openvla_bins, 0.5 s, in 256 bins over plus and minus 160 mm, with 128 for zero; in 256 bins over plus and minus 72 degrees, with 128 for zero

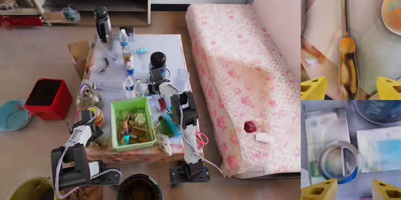R 27 -68 1132, -14 4 99, 98 -16 14, 37. L -329 214 954, -20 37 91, 70 -60 40, 56. Camera 998, 2 -54 -84

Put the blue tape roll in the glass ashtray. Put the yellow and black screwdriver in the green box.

128 131 133 128 128 127 100 128 127 128 128 128 128 152
